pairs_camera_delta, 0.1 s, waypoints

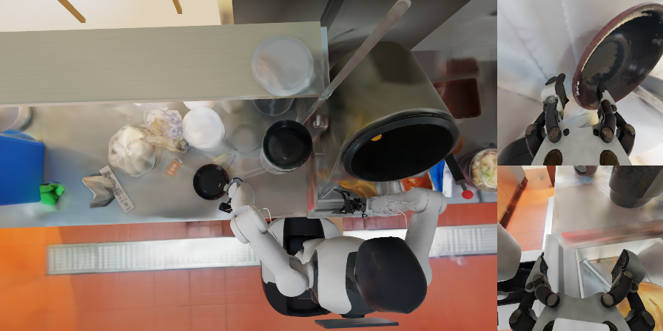R 448 192 1498, -94 -7 33, 10 -99 6, 121. L -130 121 1528, -39 -3 92, -85 -38 -37, 54. Camera 1579, 0 -7 -100

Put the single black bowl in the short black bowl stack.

R: position x=+0 y=+0 z=-1 rotation rx=+0.2 ry=-0.5 rz=+0.2 | L: position x=-1 y=+0 z=+2 rotation rx=+0.0 ry=+0.8 rz=-0.1 grip=+1
